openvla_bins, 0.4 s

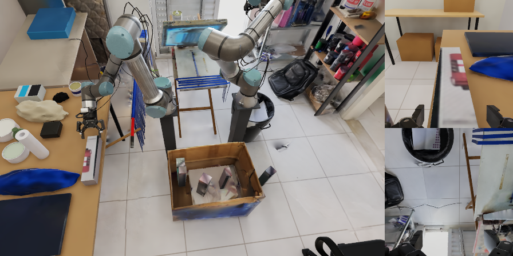R 395 -745 1442, -4 16 99, -100 8 -5, 88. L -576 61 1272, 9 99 -5, -99 9 -10, 87. Camera 1119, 0 -61 -79

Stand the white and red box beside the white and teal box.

128 128 128 128 128 128 255 128 137 141 128 128 128 255
